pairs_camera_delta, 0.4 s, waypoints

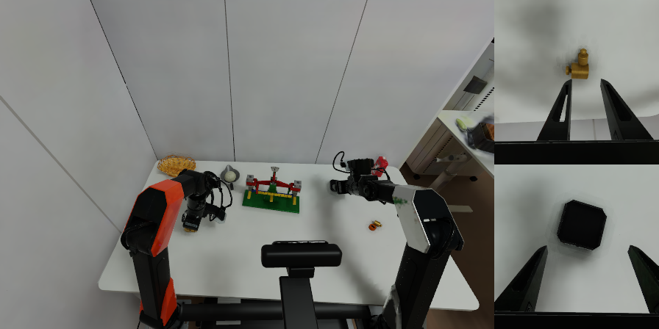R 399 89 889, 7 4 100, 99 -11 -7, 80. L -195 210 786, -24 66 72, -15 71 -69, 30. Camera 773, -1 -70 -71

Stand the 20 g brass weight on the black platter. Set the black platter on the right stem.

R: position x=-2 y=-7 z=+15 rotation rx=+2.2 ry=+5.0 rz=+14.6 grip=+1 | L: position x=+0 y=+0 z=+0 rotation rx=+0.2 ry=+0.1 rz=+0.0 grip=-1
